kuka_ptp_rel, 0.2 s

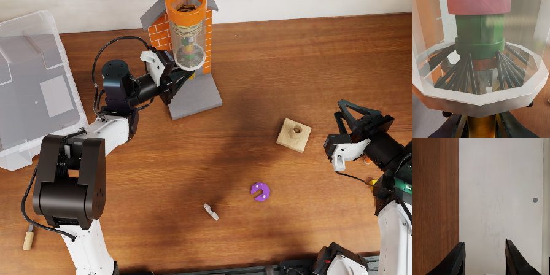R joints -33 58 34 -1 -54 -105, 318 -284 242, 88 41 -24, 26 2 97, 31. L joints -9 118 66 44 54 6, 488 36 177, 45 -89 -8, -89 -45 3, 21. Camera 23 29 893, 37 -3 -93, -8 -100 0

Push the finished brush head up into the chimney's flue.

R: GRIP(31.4)
L: PTP_REL {A1 -0.14, A2 -0.26, A3 -0.06, A4 -0.43, A5 -0.44, A6 0.49}
L: GRIP(9.6)
